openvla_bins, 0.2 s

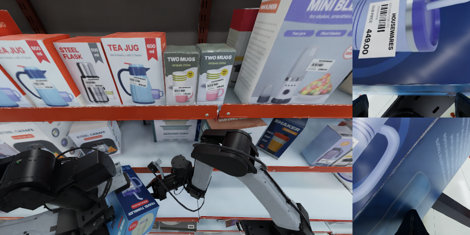R -130 293 498, -94 32 -15, -9 19 98, 0. L -211 263 393, 14 67 73, 62 51 -59, 81. Camera 883, -1 -77 -64

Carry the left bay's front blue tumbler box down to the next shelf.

128 128 128 128 128 128 0 128 131 128 129 129 125 210
